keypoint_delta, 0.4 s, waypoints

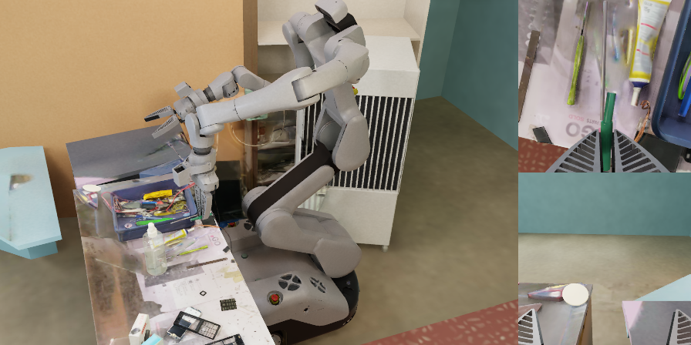R -411 1073 1876, -86 37 -35, -38 -1 93, 119. L -180 1156 1448, -2 100 -4, -54 2 84, 10. Base. Camera 1254, 0 56 83, 100 0 0

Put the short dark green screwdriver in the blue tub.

R500500500500500500500500500 L459451557502499478486498492 B500500500
